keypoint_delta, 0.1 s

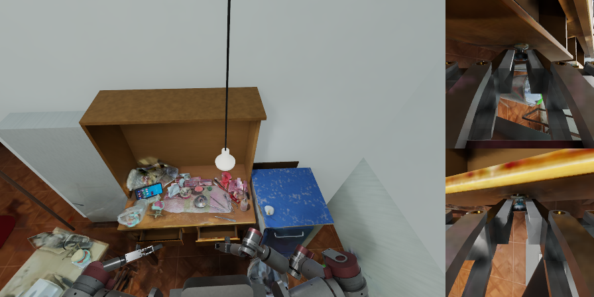R -15 1263 405, -37 86 35, 93 37 5, 14. L -362 1259 393, 68 55 49, 61 -79 3, 14. Camera 1200, 0 73 68, 100 -1 0

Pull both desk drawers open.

R500500486507503500494498500 L500501487497505498506494498
